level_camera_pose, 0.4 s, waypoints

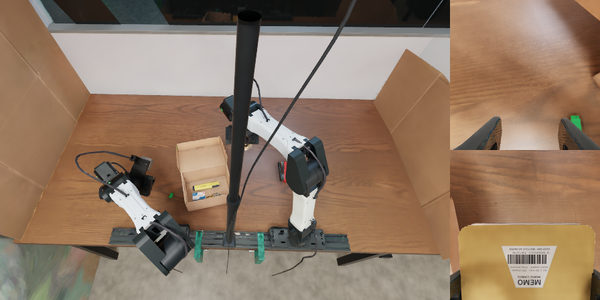R 73 770 540, 5 95 29, 100 -5 -3, 79. L -290 816 391, 19 77 61, 96 -1 -29, 39. Camera 945, 0 84 54, 100 -1 0
R518693385505595529600495497079 L428704348519577561596499471039

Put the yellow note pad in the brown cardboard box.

R491699358499594534598495517064 L428704348519577561596499471038
